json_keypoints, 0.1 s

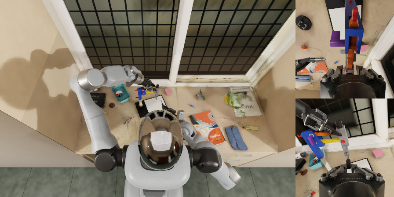R 425 -67 212, 80 37 -47, 24 -92 -32, 12. L 551 -11 256, 14 -60 -79, 98 21 1, 36. Camera -151 26 1309, 50 2 -86, 0 -100 -2
{"right": {"points": [329.3, -111.0, 268.9, 421.5, -51.8, 217.5, 429.1, -81.3, 207.2]}, "left": {"points": [534.2, 60.4, 350.4, 578.0, -5.3, 255.8, 523.1, -17.3, 255.3]}}

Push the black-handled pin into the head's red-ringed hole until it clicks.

{"right": {"points": [344.6, -89.4, 274.8, 440.3, -37.8, 223.1, 444.4, -56.2, 216.3]}, "left": {"points": [534.2, 60.8, 350.2, 578.4, -4.8, 255.6, 522.8, -17.0, 255.2]}}
